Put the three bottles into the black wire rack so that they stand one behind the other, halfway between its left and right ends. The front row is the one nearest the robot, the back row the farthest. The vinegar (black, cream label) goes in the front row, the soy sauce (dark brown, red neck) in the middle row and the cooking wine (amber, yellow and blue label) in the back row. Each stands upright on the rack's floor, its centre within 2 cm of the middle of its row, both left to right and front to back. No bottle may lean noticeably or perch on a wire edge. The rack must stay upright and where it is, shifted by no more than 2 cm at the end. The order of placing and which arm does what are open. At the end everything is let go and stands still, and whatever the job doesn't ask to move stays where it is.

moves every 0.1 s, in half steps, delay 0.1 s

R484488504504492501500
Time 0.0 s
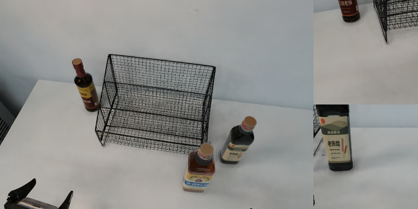C554 R571660283513530595599498487100 L429664300520540589595513473100

R471478508508482501500
R453460513516472502500
R443444514523466503500
R437430515525464507500
R437426513525464507500
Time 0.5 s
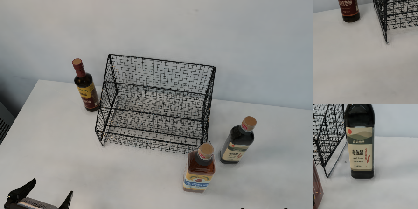C554 R564656284500524597600501500100 L429664300520540589595513473100

R437420509525464509500
R436418507527464508500
R436412507526464512500
R434408507526464514500
R437414515518470514500
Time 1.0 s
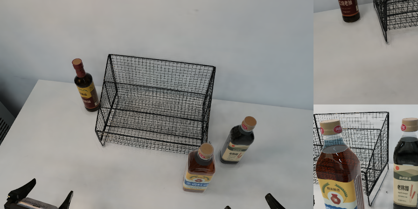C554 R549641286471506595596507529100 L429664300520540589595513473100

R440424521512474512500
R449452540502484502500
R468474533500492500500
R484486518
R495490507
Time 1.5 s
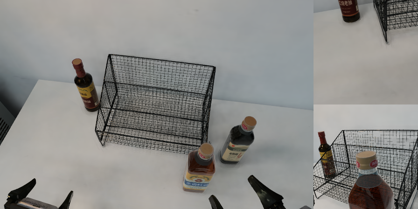C554 R539631290458502591590509542100 L429664300520540589595513473100

R497490505
R496490503
R498490502
R498490502
R498490502
R498490502
R496490503
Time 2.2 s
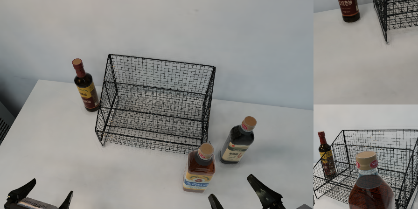C554 R539631291458502591590510542100 L429664300520540589595513473100

R496490503
R496490503
R498490502
R498490502
R498490502
R496490503
R496490503
R496490503
R498490502
R498490502
R498490502
R498490502
R496490503
R496490503
R498490502
R498490502
R487492524509500493468
R476494546514500488468
R467494565518506487482
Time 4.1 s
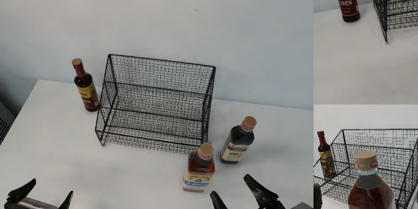C554 R538632293458502591591509542078 L429664300520540589595513473100

R464492574521510489500
R480490557517512494500
R485488553514514498500
R480488547512510500500
R480492545510510501500
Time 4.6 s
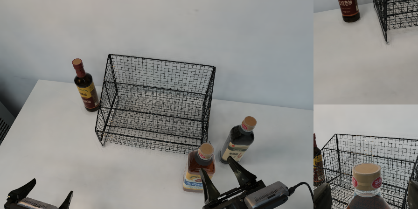C554 R533633304462498592592501538069 L429664300520540589595513473100

R485490538510508501500
R486492530508506501500
R488492526508504499500
R487494522506502501500
R489494520
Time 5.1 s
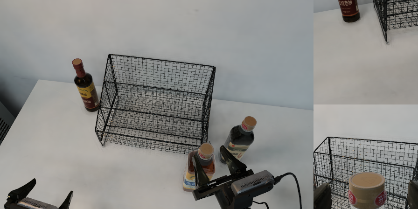C554 R529633312467495594594499533069 L429664300520540589595513473100

R489494520504502501500
R488492518
R488492518506500499500
R492494513
R493494507
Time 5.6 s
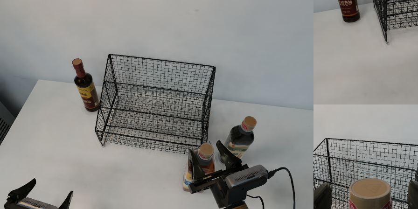C554 R528634315468494595595500532069 L429664300520540589595513473100

R497492505
R496492503
R496492503
R496492503
R496492503
R496492503
R496492503
R496494503
R498496502
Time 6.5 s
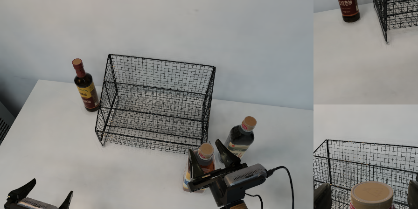C554 R527633316468493594595499532069 L429664300520540589595513473100

hold
hold
hold
R502506500498500502460
R502512500498502502460
R502510500498502502460
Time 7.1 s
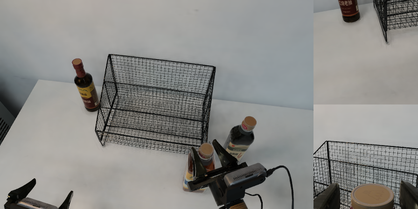C554 R527633316468492594595499532044 L429664300520540589595513473100

R502510498498500500466
R504510497498500500467
R502510498498500500467
R502472498509500505490
R502436498518502510490
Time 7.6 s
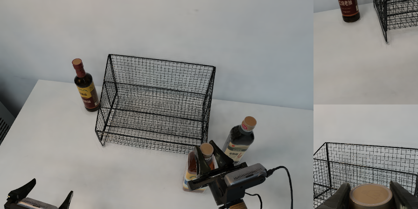C554 R527633316468491595595500532034 L429664300520540589595513473100

R503402495522502511490
R505368495524502513490
R506336497526506512490
R507344495528506514490
R509330495530508514490
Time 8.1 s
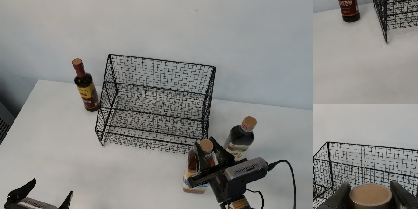C554 R526627317468495595595500532034 L429664300520540589595513473100

R504320497526512512490
R504346497524510511490
R500336500522512511490
R493324511520512511490
R499350506520512509490
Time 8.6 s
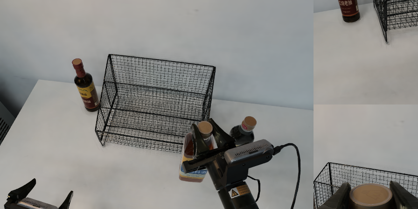C554 R522610319470494595595500530034 L429664300520540589595513473100

R494344513520512509490
R487344534517512508490
R477336554515512506490
R491362534517508508490
R494368541517506508490
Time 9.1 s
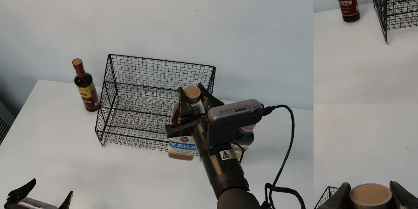C554 R515592327474493596597500526034 L429664300520540589595513473100

R490370560517508508490
R486372569519506505490
R490376560521506507490
R493380549521504507490
R503392524521502507490
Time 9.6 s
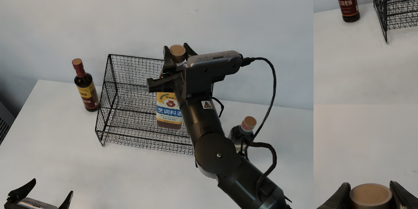C554 R507580346479491597598500521034 L429664300520540589595513473100

R503394524523500507490
R500392530525500509490
R496384541528502510490
R505390520525502509490
R506394517527500508490
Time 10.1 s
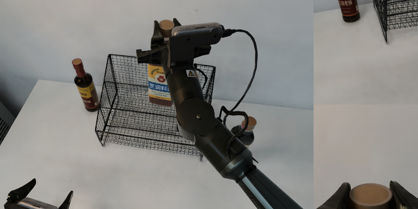C554 R502577361481487597598501519034 L429664300520540589595513473100

R506394525530500510490
R511394508528500510490
R514400510527500508490
R514402514525500509490
R517406518523498507490
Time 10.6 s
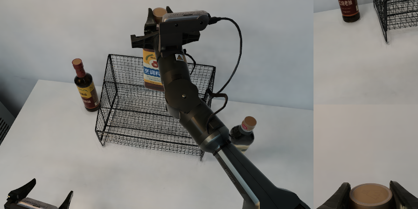C554 R499578374483483597598501518034 L429664300520540589595513473100

R520414515519498505490
R521424503515496504490
R517430492511496505490
R510432484511494505490
R503430481511492505490
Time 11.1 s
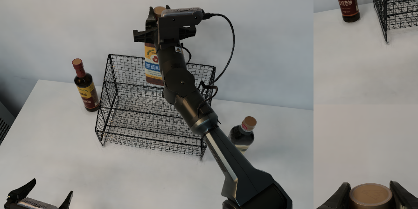C554 R500585386484486598599501516034 L429664300520540589595513473100

R505434477513494504490
R508436473515494506490
R514444470519498507490
R518452469521500509490
R520456469523500509490
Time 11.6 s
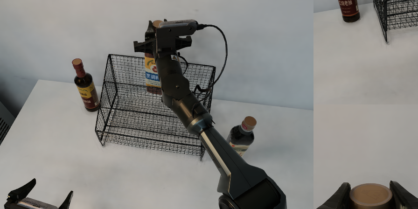C554 R499598390484494599599500516034 L429664300520540589595513473100

R520454469528500510490
R526426468530504512490
R528418470532506512490
R529420474534506511490
R529418474532506512490
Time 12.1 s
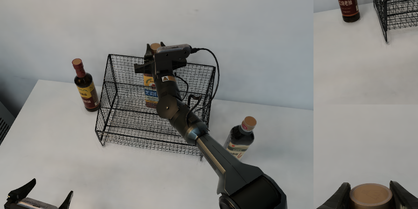C554 R497617389481497598598500519034 L429664300520540589595513473100

R525416476530506512490
R520420481526506510490
R516424484521504509490
R514426484519504507490
R512438486515504504490
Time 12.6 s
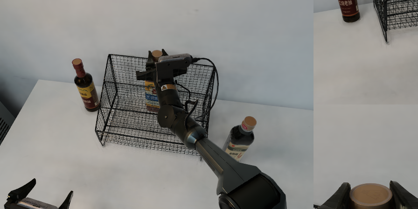C554 R498623389481495598598501519034 L429664300520540589595513473100

R510448488513502504490
R508454489510502503490
R507460491508502503490
R507464491508502503490
R505468491507502503490
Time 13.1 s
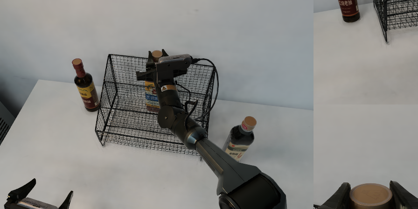C554 R498623388481494598598501519034 L429664300520540589595513473100

R505474493
R503480493504500501490
R503482493
R503480493
R503480493
R503480493
R503480493
R503480493
R503482495
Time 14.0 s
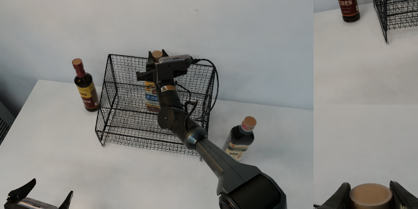C554 R498623388481494598598501519034 L429664300520540589595513473100

R503482495
R504484497
R504484497
R502484498
R504484497
R504484497
R504484497
R502484498
R504484497
R502484498
R502484498
R502484498
R502484498
R502484498
R502486498
R502486498
R502486498
R502486498
R502486498
R502488498502502502540
R502486498502502502540
R502488500502500500540
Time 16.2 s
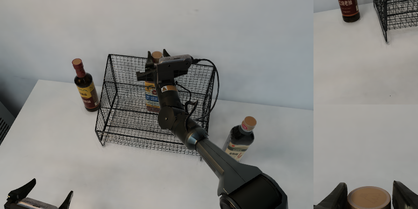C554 R498623388481493598598501519041 L429664300520540589595513473100

R496512503496498499535
R491532505492498497520
R491538505491498495508
R491538505491498495500
R491538505491498495500
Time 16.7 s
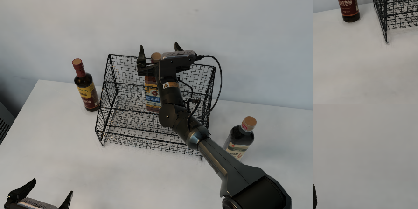C554 R500616387483488598598502517095 L429664300520540589595513473100

R489538506492496497500
R497532478491496495500 L492474513506494501500
R505526453493496495500 L482450527512486502500
R520518439497496494500 L477426540518482501500
R529510437499494494500 L478412548523482503500
R532510441501492492500 L480410547522484501500
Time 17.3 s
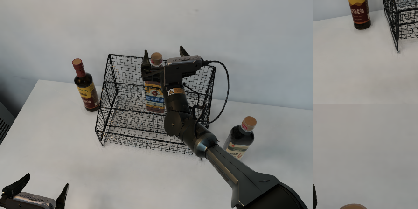C554 R504614379483487598598500517095 L426658304513536592597516480100

R541514448501492492500 L483412549522486501500
R554516454501492494500 L485414551521486503500
R561518459499492494500 L485414553521488503500
R563520461499494494500 L488416558521490503500
R565522460497494494500 L493418562521492503500
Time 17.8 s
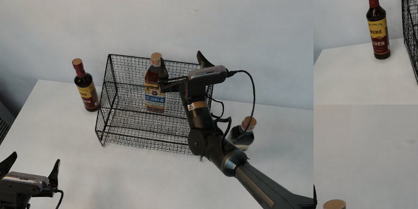C554 R515608367478480596598497521095 L423643313505524597597521490100

R567524462497494494500 L493420564521494503500
R567528462495494495500 L495424567518498501500
R565530462495494495500 L498430571518502501500
R566532464493496495500 L501434575516506500500
R565536462491496495500 L507444580514512498500
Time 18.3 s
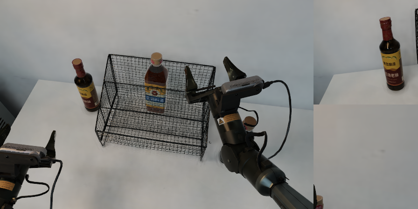C554 R531605357475476594597493524095 L421629327501514599597524496100

R565540460489496495500 L514452583512518496500
R565542458489496495500 L518460584510520497500
R562548455487496494500 L516472587507524493500
R560556453483496494500 L515484589505526489500
R558560453481496495500 L515492589504526487500
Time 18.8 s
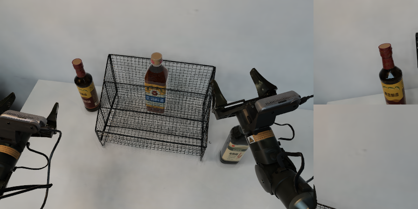C554 R545605346472476593596490526095 L423622344511508599596525487100

R554568452477498495500 L516504585500528486500
R552576452475498497500 L513512579500528484500
R550580453473498498500 L513516575498528484500
R546586453470500500500 L512524571497528482500
R542590454468502501500 L512528569497526482500
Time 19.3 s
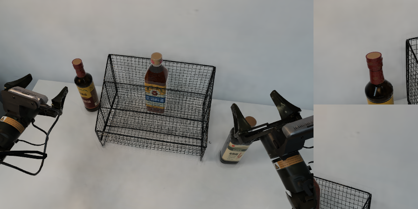C554 R556612334469485594595489529095 L425626361530509595594516469100

R540592456468504503500 L511530565497526480500
R537594462468504505500 L516532568499524480500
R532592467469504506500 L518532572499522480500
R528588472469504508500 L520530570501520482500
R520568483477504507500 L517518546502514486500
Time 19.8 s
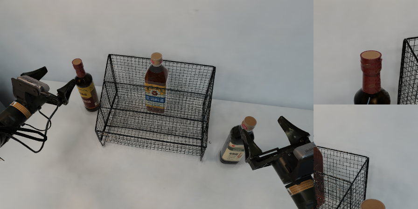C554 R562624325470497595595492530095 L426633374544507589589505455100

R514558496481504509500 L525510537505510489500
R511554507485504508500 L529504534507506491500
R512554510485504508500 L527502537507504491500
R514552510487506508500 L518498530507502493500
R510546517489506508500 L511496519505502495500
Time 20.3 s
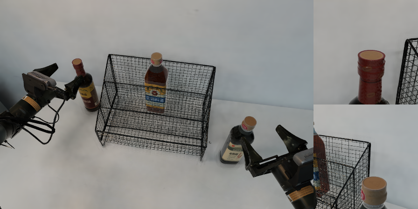C554 R563630323469503595595497531095 L430638384550503586586499450100

R507542521491506505500 L508492511
R505540523491506505500 L507492505
R505540523491506505500 L505492505
R507538523491506505500 L505494505
R507536523493506505500 L505494503
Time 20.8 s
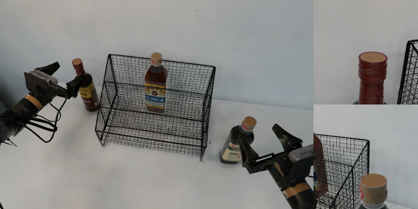C554 R562633325470503595595499530095 L431638385551502586586499450100

R507534523492504503500 L505494503
R508530517492504503500 L507492503
R510528513492504503500 L505494503
R509530509490504503500 L505494503
R509530509490504501500 L505494503
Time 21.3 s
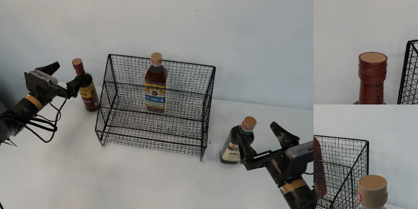C554 R562633328470501595595500530095 L431638385551502586586499449100

R509530509490504501500 L505494503
R509530509490504501500 L505494503
R509532509488504502500 L505494503
R509532509488504502500 L505494503
R509532509488504504500 L502496502
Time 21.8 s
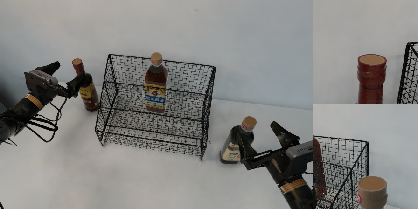C554 R562633328470501595595500530095 L431638385551500586586498449100

R509534507488504504500
R509534507488504504500
R509534507488504504500
R509534507488504504500
R509534507488504504500
R507528505490504501500
R505520503492504501500
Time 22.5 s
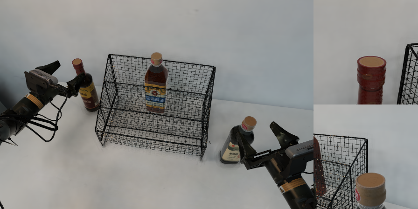C554 R563635329470502596596501529095 L432637385551500586586498449100

R504516501494504501500
R504514499
R502512500
R502512500
R502512500
